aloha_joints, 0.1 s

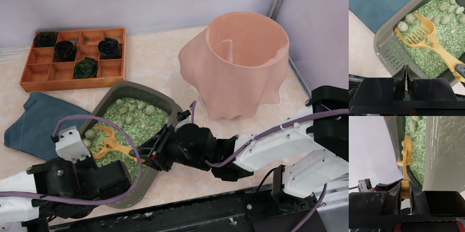R joints 64 84 23 39 11 94, 168 51 113, 55 74 -37, -24 -29 -93, 16. L joints -76 63 38 -60 -48 -89, 140 171 97, 73 12 -68, 22 -97 7, 0. Camera -113 4 716, 52 -10 -85, -19 -98 0
[-1.322, 1.097, 0.662, -1.044, -0.831, -1.550, 0.00, 1.118, 1.472, 0.399, 0.677, 0.187, 1.635, 0.18]

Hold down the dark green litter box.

[-1.327, 1.140, 0.611, -1.032, -0.765, -1.562, 0.00, 1.136, 1.503, 0.296, 0.924, 0.221, 1.605, 0.00]
